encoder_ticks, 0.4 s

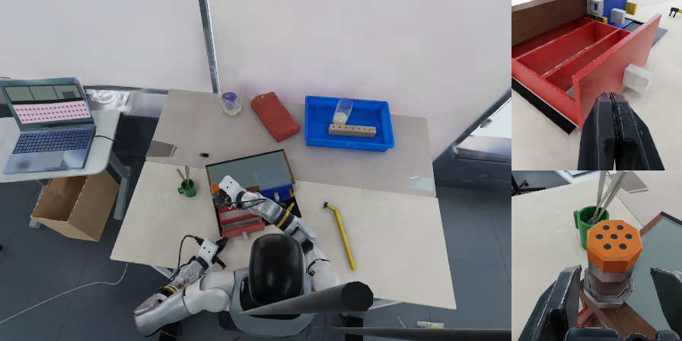R joints -68 1 43 24 40 43 3, 334 189 119, 41 78 -46, 89 -46 1, 49. L joints 38 67 -19 -22 -37 -32 -5, 181 150 64, 79 -55 -26, -57 -82 0, 0. Camera -101 41 1093, 48 2 -88, 7 -100 1
1269,2064,2538,2322,2505,2532,2087,49,2485,2813,1832,1795,1627,1680,1987,0

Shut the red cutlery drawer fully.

1311,1938,2463,2065,2613,2716,2029,50,2435,2816,1833,1813,1589,1707,1966,0
